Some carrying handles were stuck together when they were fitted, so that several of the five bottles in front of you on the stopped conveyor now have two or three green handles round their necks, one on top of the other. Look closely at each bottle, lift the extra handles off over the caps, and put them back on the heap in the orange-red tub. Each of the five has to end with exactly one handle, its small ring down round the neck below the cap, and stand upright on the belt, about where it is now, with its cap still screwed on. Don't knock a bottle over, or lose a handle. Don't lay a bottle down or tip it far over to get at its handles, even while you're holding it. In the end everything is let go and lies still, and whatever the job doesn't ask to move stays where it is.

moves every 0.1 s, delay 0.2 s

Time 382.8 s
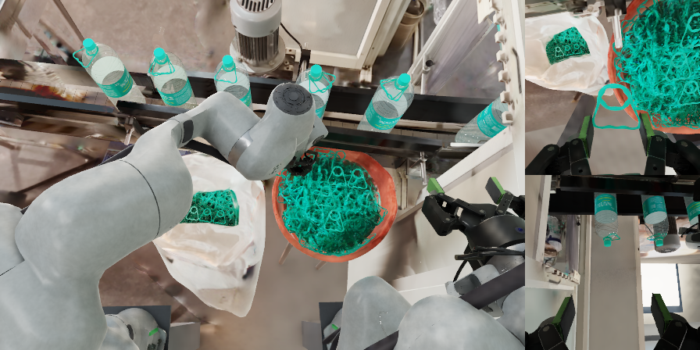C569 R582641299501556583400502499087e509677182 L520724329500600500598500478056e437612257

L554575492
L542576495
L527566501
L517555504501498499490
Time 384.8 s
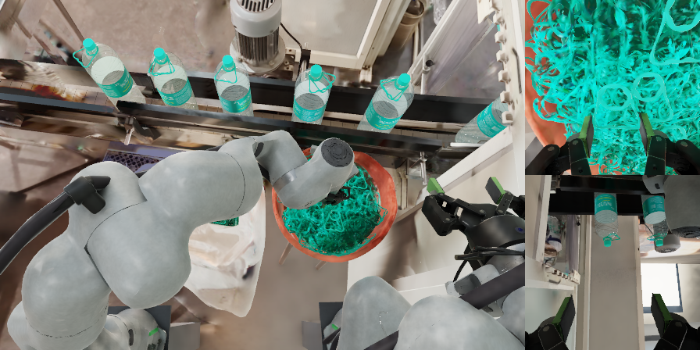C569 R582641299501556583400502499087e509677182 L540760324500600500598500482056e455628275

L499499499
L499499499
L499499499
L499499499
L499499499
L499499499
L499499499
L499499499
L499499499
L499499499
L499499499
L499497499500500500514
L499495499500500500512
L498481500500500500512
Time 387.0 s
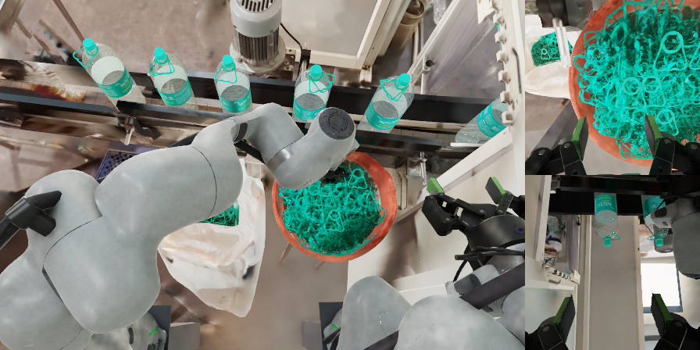C569 R582641299501556583400502499087e509677182 L531731335499600504599502486068e444618266

L423450522498498498500
L423453521498499497500
L424454520498499497500
L424456521499499497500
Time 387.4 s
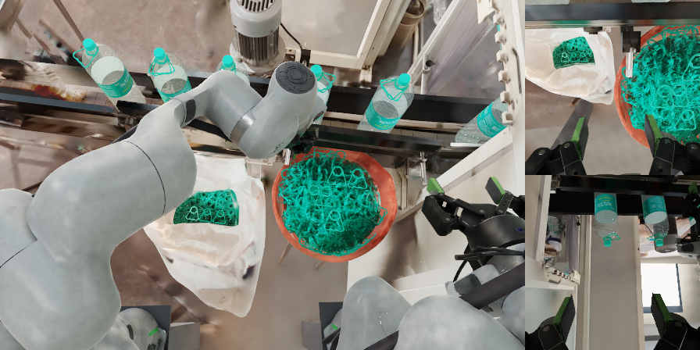C569 R582641299501556583400502499087e509677182 L508715347498600505599503490068e434612258

L426457522499499497500
L427461525499499496500
L429464528498499496500
L431467534498499495500
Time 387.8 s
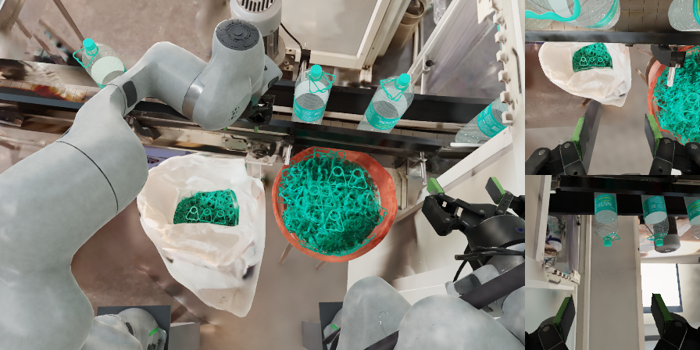C569 R582641299501556583400502499087e509677182 L487703356497600507600503493068e428609253

L433470540498499495500
L435474546499499495500
L438479551499499495500
L447487552498500495500
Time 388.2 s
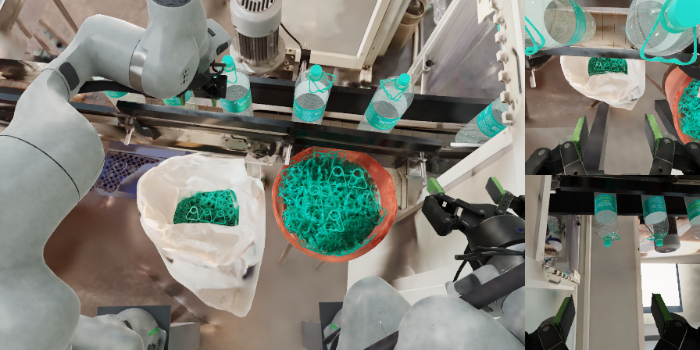C569 R582641299501556583400502499087e509677182 L459691370497600509600504497068e423608253

L455493552497501495500
L470499545497501494500
L481501538498502494500
L494502525498502495500
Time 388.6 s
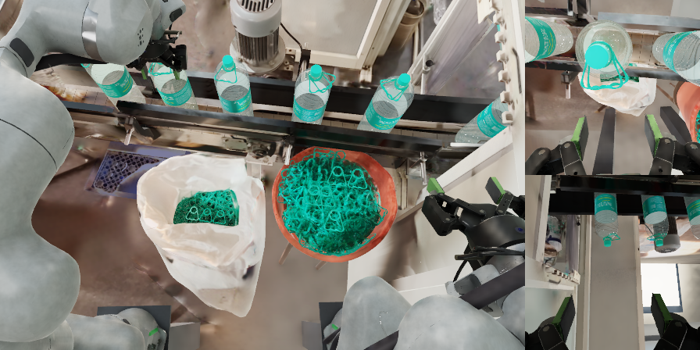C569 R582641299501556583400502499087e509677182 L442687382497600509600503500068e421609258

L502501514498503495500
L507499507498503495500
L508498504498503495500
L508499503498503495500
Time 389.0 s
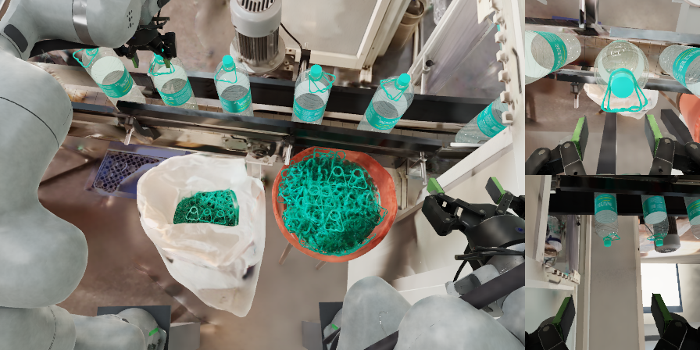C569 R582641299501556583400502499087e509677182 L437688389497600509600503501068e421612265

L508500503498503495500
L505501504499502496500
L502502504
L500501503
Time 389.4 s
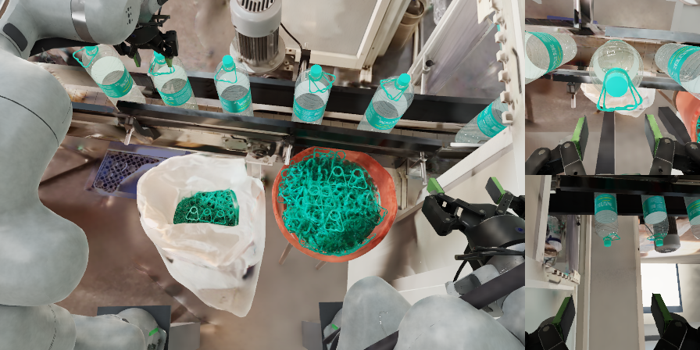C569 R582641299501556583400502499087e509677182 L439687389501600508600499499068e421612265

hold
hold
hold
hold
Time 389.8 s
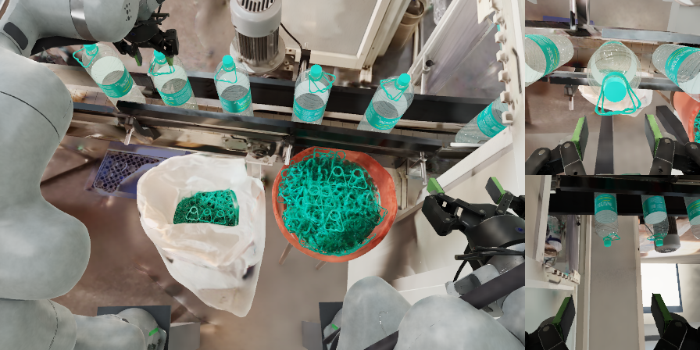C569 R582641299501556583400502499087e509677182 L439687390502600507600498498068e421613267

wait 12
L500508498499501500500
L501515498
L501520498
L501519499
L501519503
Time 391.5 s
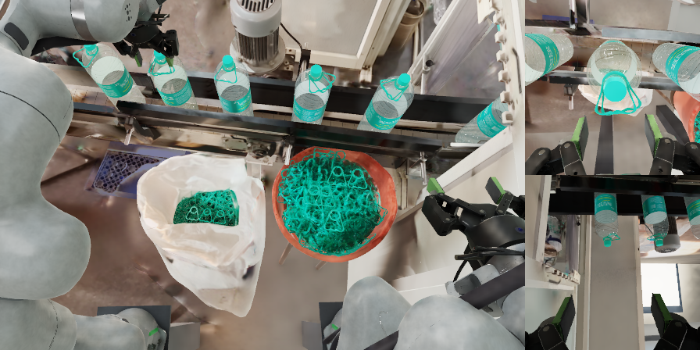C569 R582641299501556583400502499087e509677182 L438689389502600506600498498068e421613267

L502517505
L502516507
L502516507
L502516508
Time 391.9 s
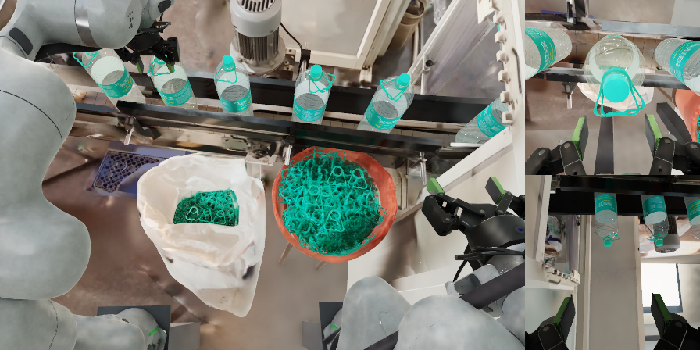C569 R582641299501556583400502499087e509677182 L438693388502600505600499498068e421613267

L502516508
L502514508
L502512508
L502509508
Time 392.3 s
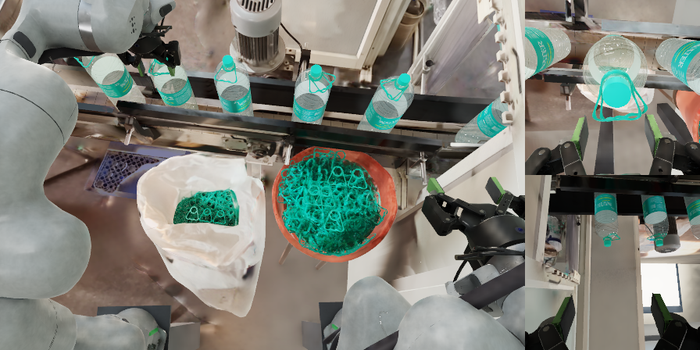C569 R582641299501556583400502499087e509677182 L438695388502600505600499498068e421613267

L502507508
L502507508
L502507508
L502506506
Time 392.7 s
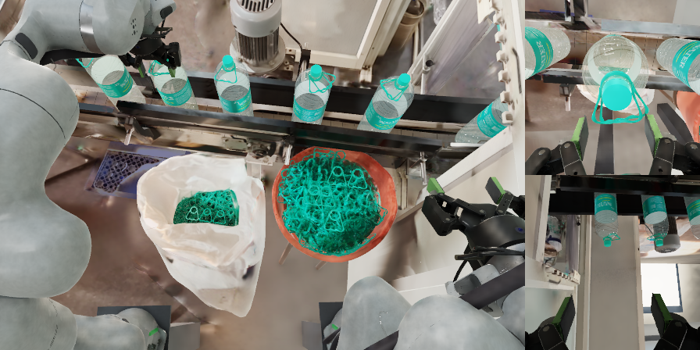C569 R582641299501556583400502499087e509677182 L438696389502600505600499498068e421613267

L501505504
L501502502
hold
hold
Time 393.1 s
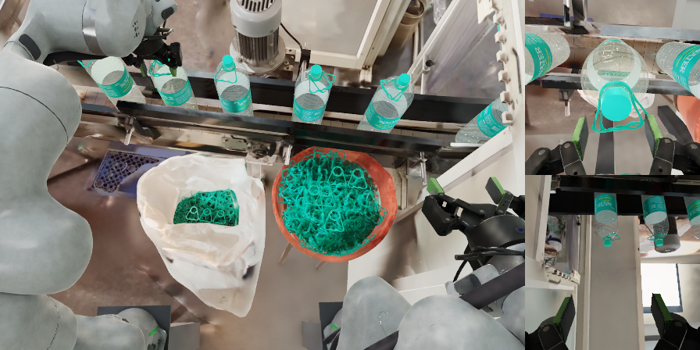C569 R582641299501556583400502499087e509677182 L439698390502600506600498498068e421613268

hold
hold
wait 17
L500501499500500501474
L500500499500500501474
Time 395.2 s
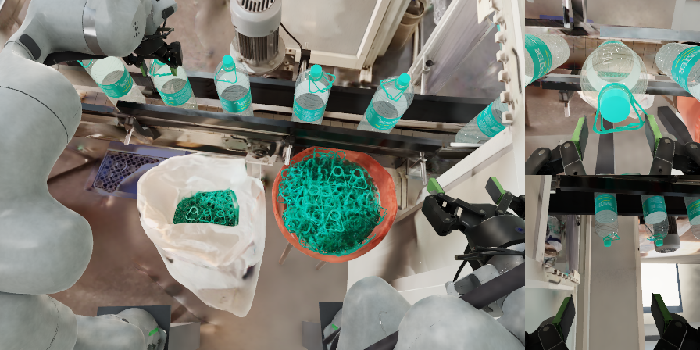C569 R582641299501556583400502499087e509677182 L439698390502600507600498497068e421613268

L500501499500500500476
L500501499500500501487
L500501499500500501487
L500501499500500501487
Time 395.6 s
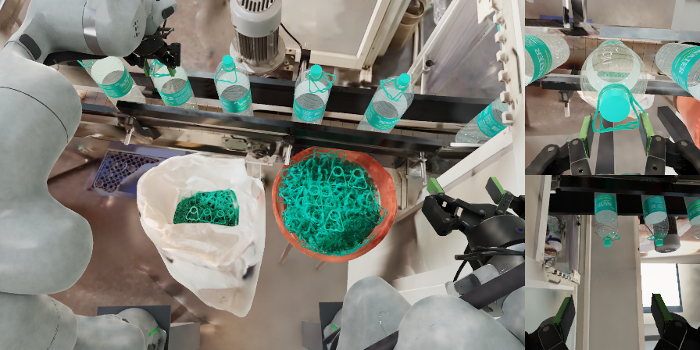C569 R582641299501556583400502499087e509677182 L439698390502600507600498497056e421613268

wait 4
L500497500
L499494501
L499488500
L499482500
L499475499
L498470500
L497468500
L497467501
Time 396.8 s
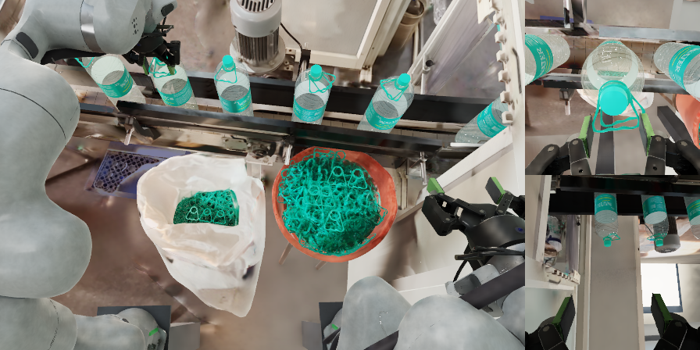C569 R582641299501556583400502499087e509677182 L439693390502600507600498497056e421613267

L497476502
L497485503
L496493503
L496497503
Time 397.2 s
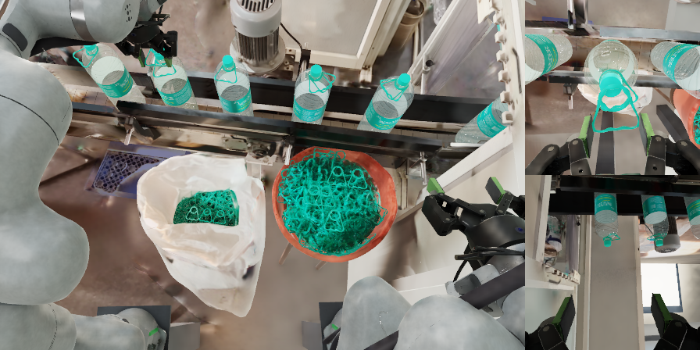C569 R582641299501556583400502499087e509677182 L440685389502600508600498497056e421612265

L496498503
L496498504
L496498504
L496499505
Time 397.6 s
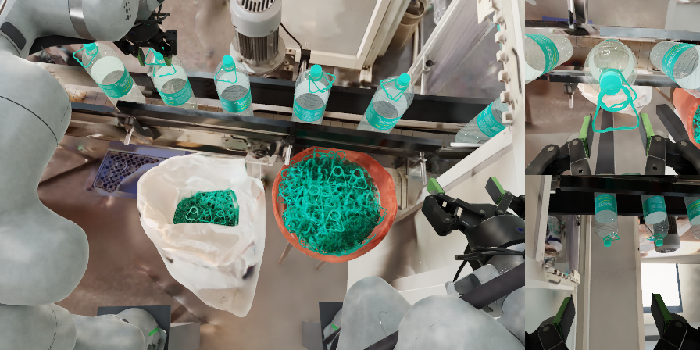C569 R582641299501556583400502499087e509677182 L439685389502600507600498497056e421612265

L497500505
L497502505
L498503504
L499503503
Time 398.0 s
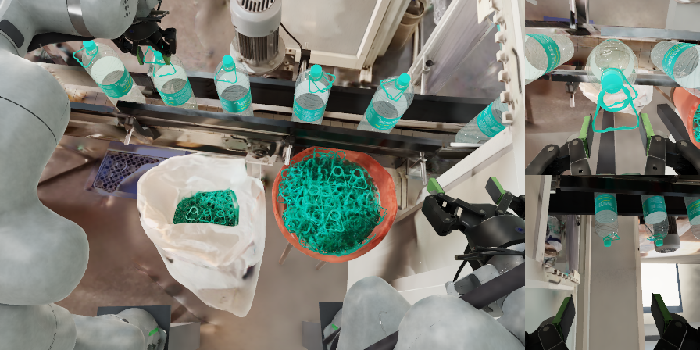C569 R582641299501556583400502499087e509677182 L439684389501600507600499497056e421612266

L500502502
hold
hold
hold
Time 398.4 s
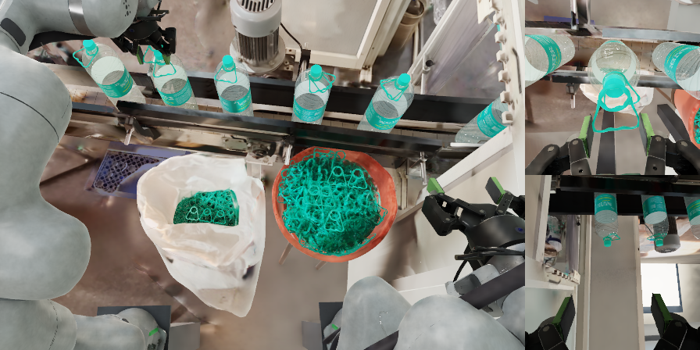C569 R582641299501556583400502499087e509677182 L439685390501600507600499497056e421613267

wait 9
L513500488
L526501478
L548505461499500500490
L563508446
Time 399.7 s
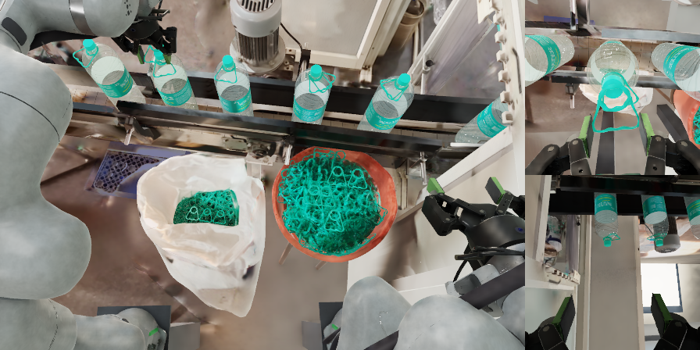C569 R582641299501556583400502499087e509677182 L441685389501600507600499498056e422612265

L570514437
L571519435500501501490
L568526438
L566532442
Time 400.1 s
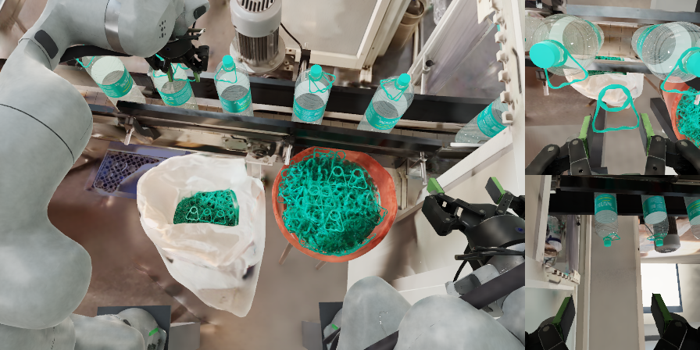C569 R582641299501556583400502499087e509677182 L463688374501600503600499497056e424610259

L564538446
L563542448502500500490
L563545451
L563546453501500499490
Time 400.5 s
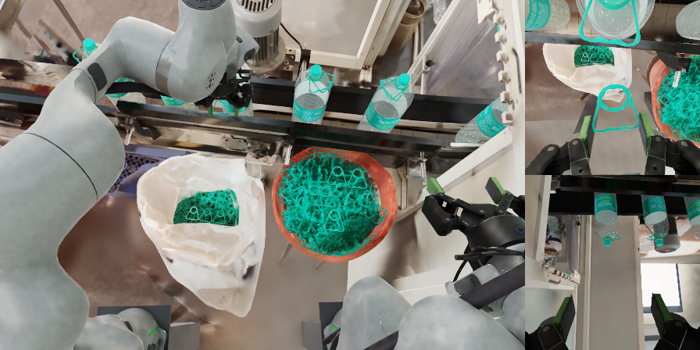C569 R582641299501556583400502499087e509677182 L485698357500600502600500497056e427609253

L563548455
L564550458
L566554461500499499490
L567556462
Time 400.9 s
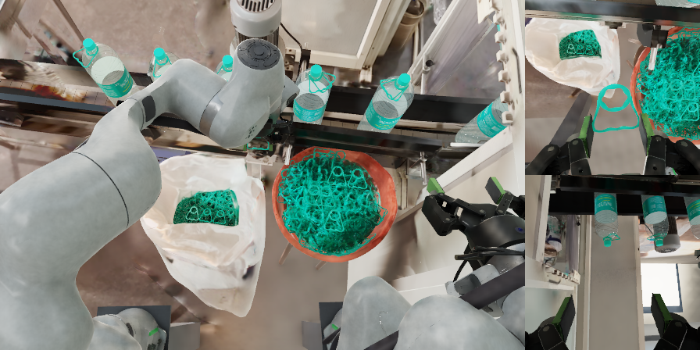C569 R582641299501556583400502499087e509677182 L503709342500600502600500497056e430609252

L568559463
L568561464
L567564465499500499490
L566566467
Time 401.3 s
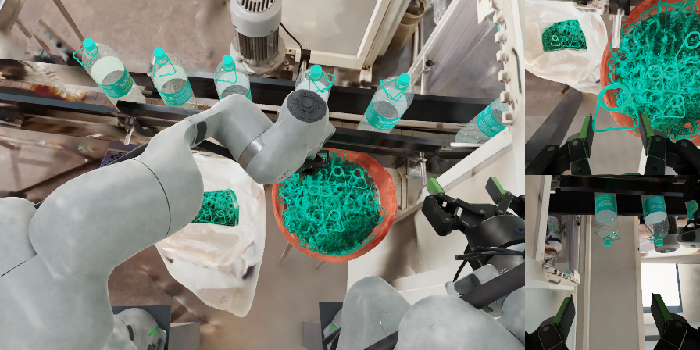C569 R582641299501556583400502499087e509677182 L525726326499600502600501497056e439613258

L557566475
L549566481
L535559491
L524551498499499498490
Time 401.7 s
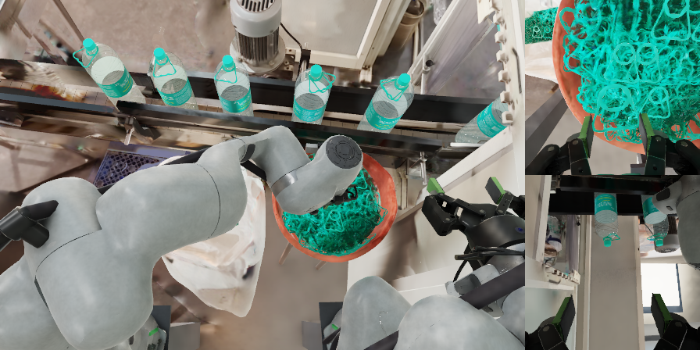C569 R582641299501556583400502499087e509677182 L541745314498600501600502497056e449620266

L514537503
L509525505
L507514506
L506506504
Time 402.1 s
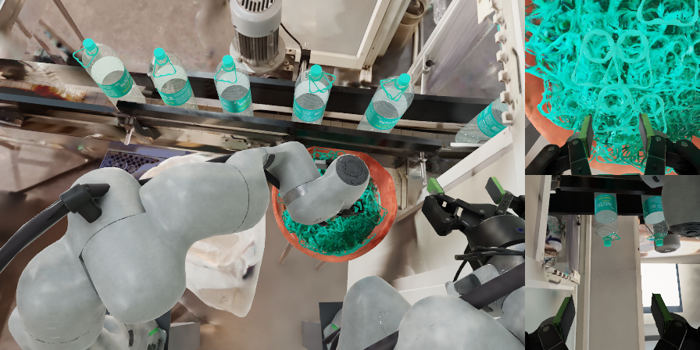C569 R582641299501556583400502499087e509677182 L545757312499600499600501497056e456626271

L506503503
L505503503
L504504502
L503504502
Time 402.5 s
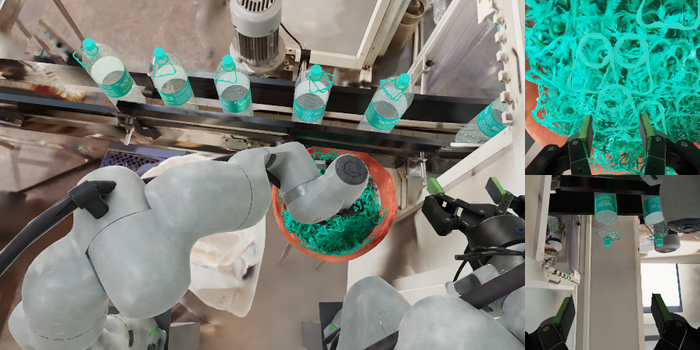C569 R582641299501556583400502499087e509677182 L546759313499600499600501497056e457628272

L503504502
L502504501
L501503500
L500502500
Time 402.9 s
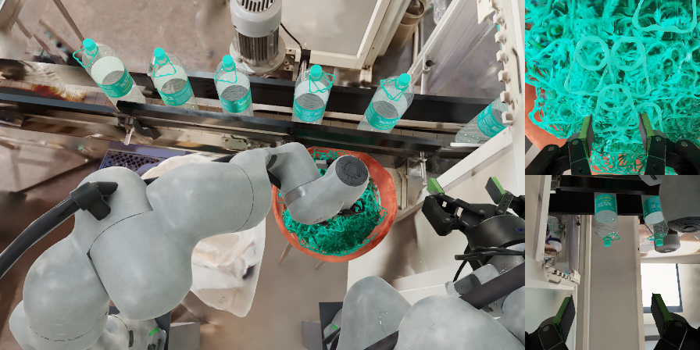C569 R582641299501556583400502499087e509677182 L547759313500600500600500498056e457628272

hold
hold
hold
hold
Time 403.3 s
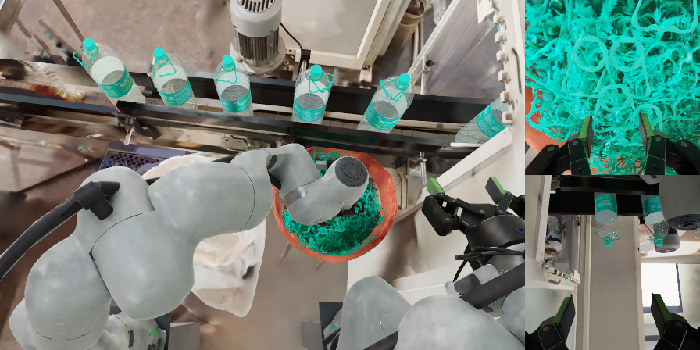C569 R582641299501556583400502499087e509677182 L547760313500600500600500498056e458628272

R500506510497495493480 L499497500500500500514
R499511520493491486480 L499494500500500500513
R499521537488482476481 L496481500500500500513
R500528551483475469500 L492468500
R501532559479469466500 L478450500
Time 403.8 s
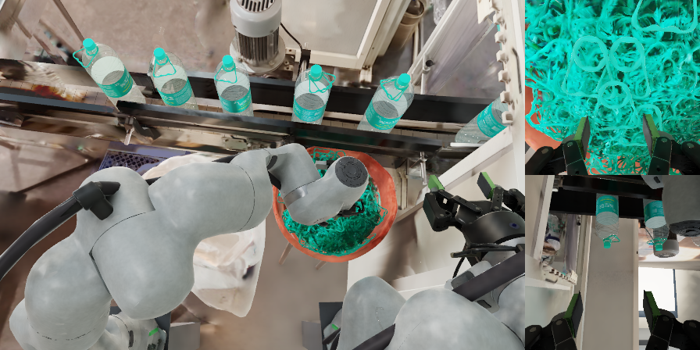C569 R581643302502559581401513493068e510673182 L547760313500600500600500498069e457627272

R501534562477465466500 L463435498
R500531564476462467500 L440428494
R499529565476461469500 L421428489497502501500
R499528566476459471500 L407434486497502501500
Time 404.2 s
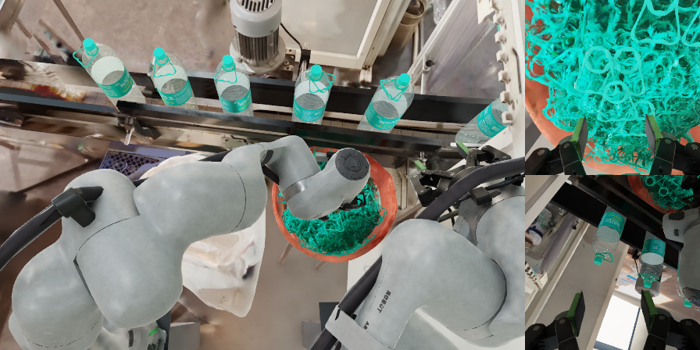C569 R581654318503573568419541459068e519654183 L544747317501600502600499499069e451622266

R499528566477458472500 L400442483498502501500
R499527567477456475500 L397449481
R499528567477455477500 L398454479
R499528568477454480500 L399457480
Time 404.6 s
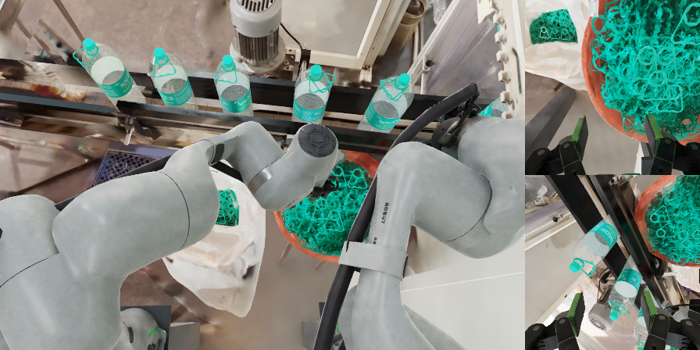C569 R581664335504587550457546422068e532629194 L520729319500600502600500498069e436611251

R499528569477453482500 L400458480
R499528569477452485500 L402459480
R498529568477452488500 L404461480497501498500
R498526561478455491500 L406462479497501498500
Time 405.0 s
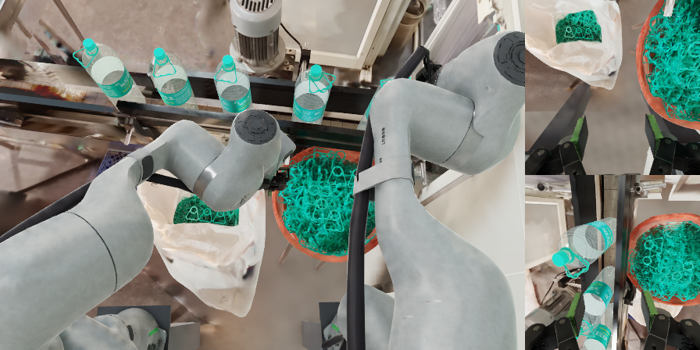C569 R582673353505595530507530405068e547612217 L491716319498600502600502498069e422606232

R499523556480460494500 L409464479498501497500
R499516544484468496500 L411465479498502497500
R500510535487475497500 L411466480499502497500
R500503521492484498500 L409467481499503499500
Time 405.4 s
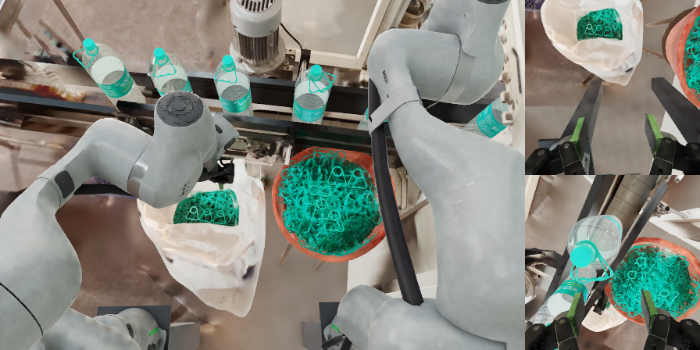C569 R581682368504599512547509412068e561606240 L463705318499600500600501500069e412608215

R500498511495490498500 L409467482500503499500
R501495504497494498500 L411468483500503499500
R501494500498496498500 L412469483500503499500
R501495499498497498500 L422471484499504499500
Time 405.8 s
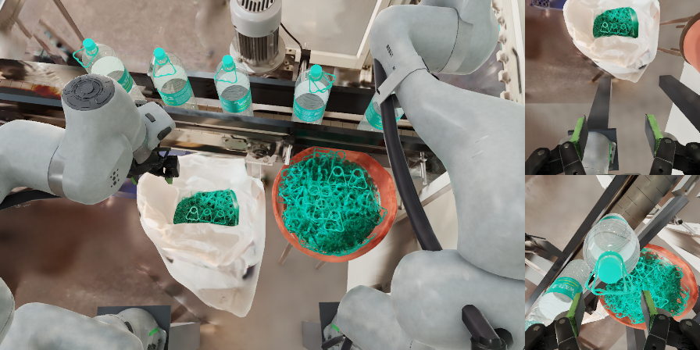C569 R581684374503600507557504418068e567607250 L435695318499600501600501500069e407612203

R502496499498497498500 L431472485499504499500
R502497500499498498500 L449477487499504499500
R501499501 L462481489498504499500
L480487490498504500500
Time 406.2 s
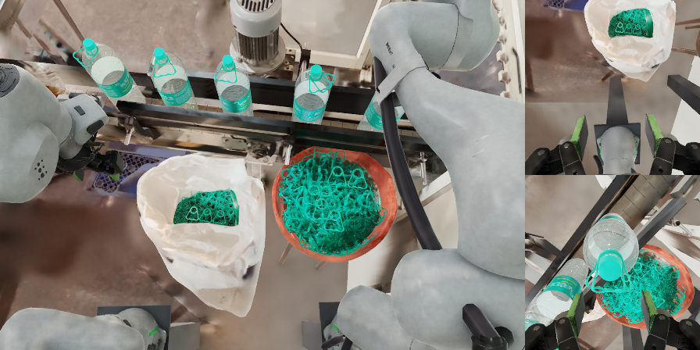C569 R581683374504600506558502419068e567607250 L411687317500600502600500501069e406615196

L492492490498504500500
L499495490498504500500
L501496490498504500500
L501496490498504500500
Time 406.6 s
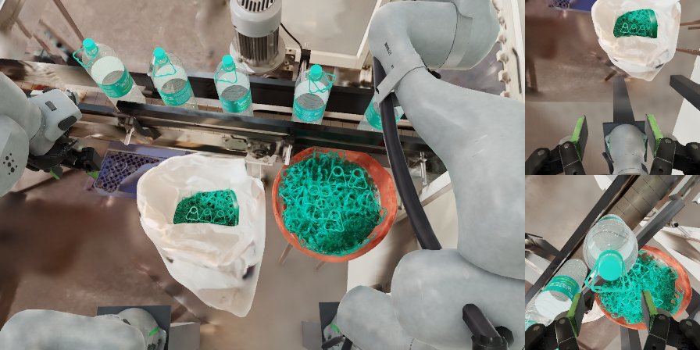C569 R581683374505600506559502419068e567607250 L406685317500600502600500501069e406615196

L501496490498504500500
L501496492499504500500
L501496494
L501497496
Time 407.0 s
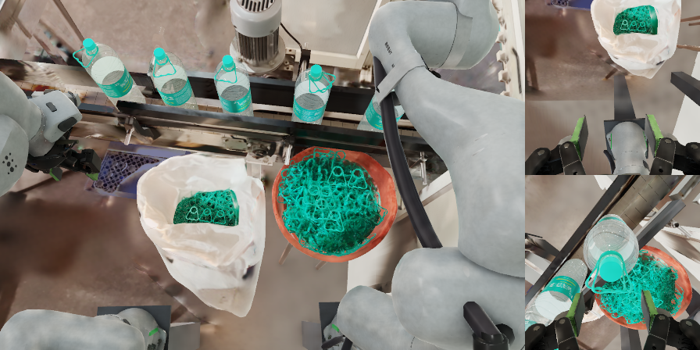C569 R581683374504600506559502419068e567607251 L406685315499600500600501498069e406615196

L501499497
hold
L501501499
L502502500
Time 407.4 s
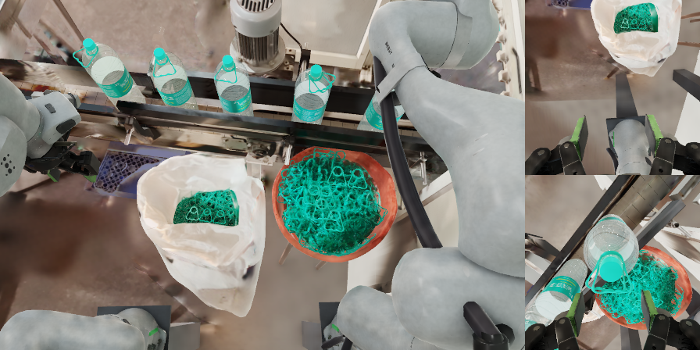C569 R581683374504600506559502419068e567607251 L406684314499600500600501497069e406616195

L502503500
L502503500
L502503500
L502502500
L502501501
L502501501
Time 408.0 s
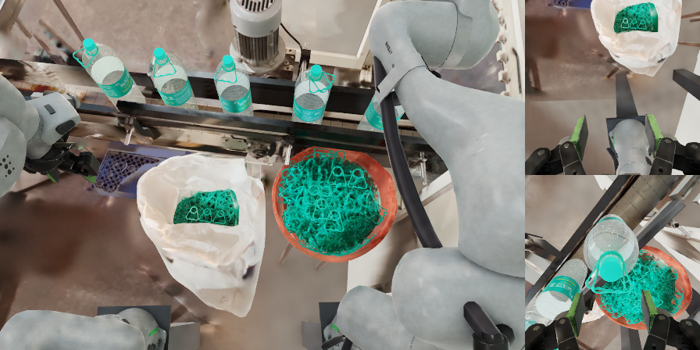C569 R581683374504600506559502419068e567607251 L406684314499600500600501497069e406616194

L502500501
L502500501
L501500502
hold
hold
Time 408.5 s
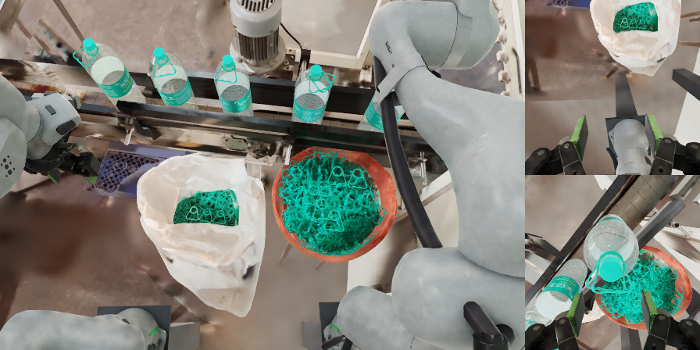C569 R581683374504600506559502419068e567607251 L406684314499600500600501497069e406616194

hold
R497505498
R494511496
R494516497
R496519498
R498517499
R500516500
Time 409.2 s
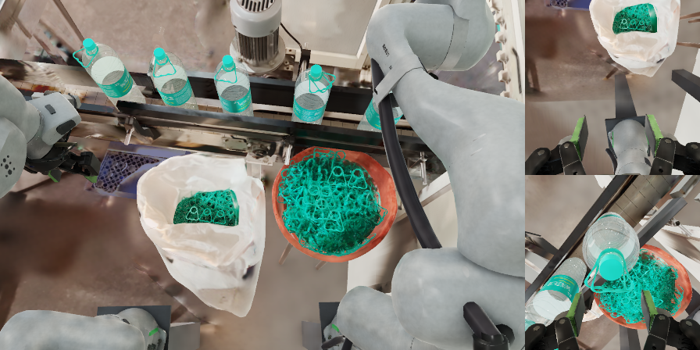C569 R580686373504600505560501420068e567607251 L406684314500600500600500497069e406616194

R500514501
R500514502
R500512502
R500512502
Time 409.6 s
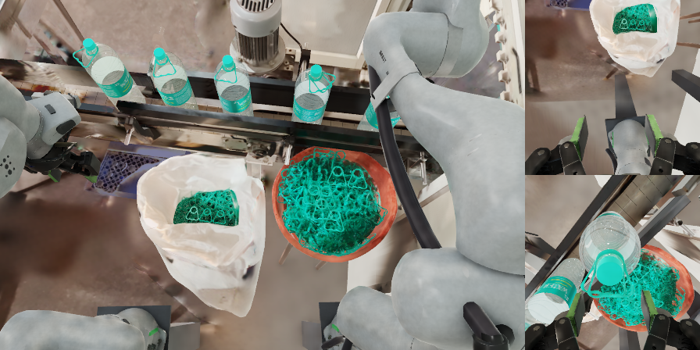C569 R580689373504600505560501420068e567607251 L406684314500600500600500497069e406616194

R500513503
R500511503
R500509502
R500507502
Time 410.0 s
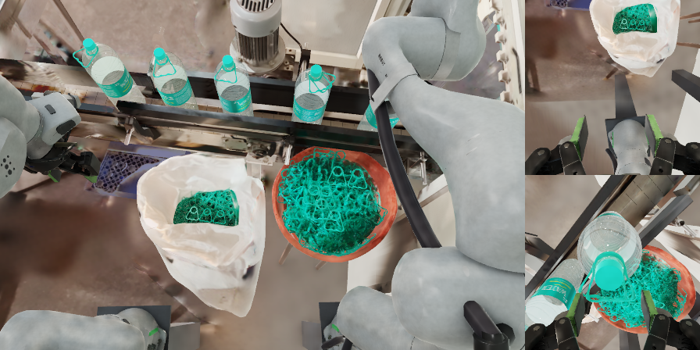C569 R580691373504600505560501420068e567607251 L406684314500600500600500497069e407616194

R500505502
R500505502
R500505502
R500504502
